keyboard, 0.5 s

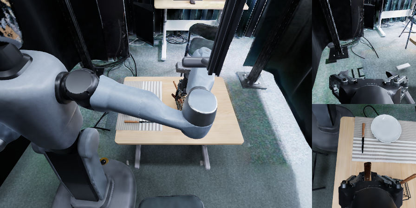R 113 771 671, -29 95 8, -1 -8 100, 18. L -610 932 857, 17 61 78, 97 3 -24, 103. Camera 1019, 0 77 63, 100 0 0

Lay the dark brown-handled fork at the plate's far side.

R> a11 r9 s1 i1 l4 x18
